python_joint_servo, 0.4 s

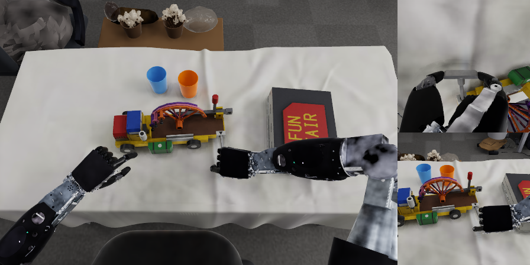R joints -102 -45 125 -99 23 7 -22, 340 -100 32, 34 30 -89, -6 95 30, 56, tips 29 -4 146, 17 76 143, 2 26 75, -14 30 76, -32 34 79. L joints -9 54 -23 -112 -54 -9 12, 336 155 98, 51 -68 -53, 30 -43 85, 56, tips -16 9 143, -6 87 138, 6 33 70, 22 35 69, 39 39 69. Camera 112 -23 772, 42 0 -91, -1 -100 0
right.servo_j([-1.772, -0.778, 2.181, -1.719, 0.403, 0.120, -0.382])
right.gripper.move(0.056)
right.move_thumb(0.029, -0.004, 0.146)
right.move_index(0.017, 0.076, 0.143)
right.move_middle(0.002, 0.026, 0.075)
right.move_ring(-0.014, 0.030, 0.076)
right.move_little(-0.032, 0.034, 0.079)
left.servo_j([-0.161, 0.936, -0.401, -1.963, -0.940, -0.158, 0.203])
left.gripper.move(0.056)
left.move_thumb(-0.016, 0.009, 0.143)
left.move_index(-0.006, 0.087, 0.138)
left.move_middle(0.006, 0.033, 0.070)
left.move_ring(0.022, 0.035, 0.069)
left.move_little(0.039, 0.039, 0.069)

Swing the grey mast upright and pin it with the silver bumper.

right.servo_j([-1.771, -0.768, 2.180, -1.707, 0.396, 0.124, -0.374])
right.gripper.move(0.011)
right.move_thumb(0.029, -0.005, 0.146)
left.servo_j([-0.244, 0.914, -0.473, -1.980, -1.083, -0.097, 0.119])
left.gripper.move(0.048)
left.move_thumb(-0.016, 0.011, 0.142)
left.move_index(-0.006, 0.084, 0.138)
